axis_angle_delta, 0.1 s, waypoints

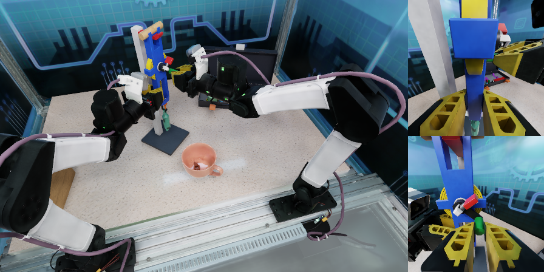R 372 -3 301, 72 70 1, 70 -72 0, 15. L 365 63 259, 71 -70 1, -70 -71 -1, 22. Camera -225 73 694, 64 -17 -75, -26 -96 0

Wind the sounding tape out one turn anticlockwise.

right position: 0.4 -0.8 2.9; rotation: 0.57 -0.60 -0.56 1.1; gripper: 0.0
left position: 0.0 0.0 0.0; rotation: -0.69 0.72 -0.08 0.3; gripper: 0.0
